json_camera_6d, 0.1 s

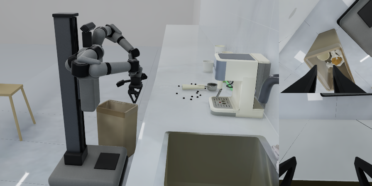R -23 34 1621, 0 94 33, 13 -33 94, 89. L -21 -57 2085, 2 93 36, -81 23 -55, 23. Camera 573, 0 -94 -34
{"right": {"position": [-0.023, 0.034, 1.621], "rotation": [-0.991, -0.045, 0.125, 0.133, -0.326, 0.936], "gripper": 0.089}, "left": {"position": [-0.021, -0.057, 2.085], "rotation": [0.591, 0.281, -0.757, -0.807, 0.228, -0.545], "gripper": 0.023}}

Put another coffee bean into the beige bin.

{"right": {"position": [-0.023, 0.034, 1.621], "rotation": [-0.991, -0.045, 0.125, 0.133, -0.326, 0.936], "gripper": 0.089}, "left": {"position": [0.005, -0.084, 2.041], "rotation": [0.597, 0.174, -0.783, -0.798, 0.224, -0.559], "gripper": 0.024}}
